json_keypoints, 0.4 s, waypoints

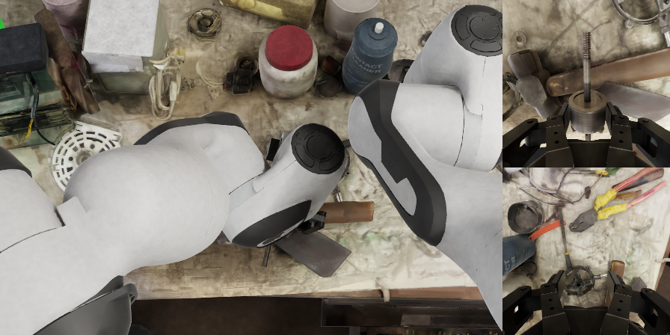R 368 -212 203, 1 5 -100, -98 -20 -2, 51. L 237 -27 76, -8 13 -99, -14 -98 -12, 41. Camera -23 -10 1244, 29 2 -96, 7 -100 0
{"right": {"points": [367.0, -218.8, 322.8, 402.3, -205.4, 203.5, 333.0, -219.5, 202.4]}, "left": {"points": [246.4, -43.0, 194.1, 232.5, -57.3, 71.9, 241.0, 2.5, 79.1]}}

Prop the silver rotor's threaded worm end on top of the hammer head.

{"right": {"points": [408.5, -197.7, 204.5, 429.1, -173.7, 85.5, 377.1, -191.7, 85.6]}, "left": {"points": [181.1, -14.8, 195.3, 177.6, -9.5, 75.0, 166.9, 8.1, 77.9]}}
